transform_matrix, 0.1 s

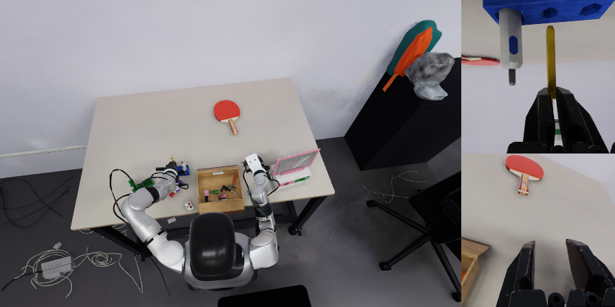R 416 -168 127, 92 6 -38, 20 -91 35, 30. L 425 194 118, 87 3 -50, -2 100 2, 7. Camera -134 -40 1051, 54 -2 -84, -5 -100 -1
right matrix: 0.330 0.203 0.922 0.416 0.401 -0.914 0.058 -0.168 0.855 0.350 -0.383 0.127; gripper: 0.030
left matrix: -0.501 -0.023 0.865 0.425 0.009 0.999 0.032 0.194 -0.866 0.024 -0.500 0.118; gripper: 0.007

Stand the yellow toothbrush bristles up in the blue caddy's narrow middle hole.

right matrix: 0.330 0.203 0.922 0.417 0.401 -0.914 0.058 -0.168 0.854 0.350 -0.383 0.126
left matrix: -0.503 -0.046 0.863 0.426 -0.011 0.999 0.046 0.195 -0.864 0.014 -0.503 0.113; gripper: 0.000
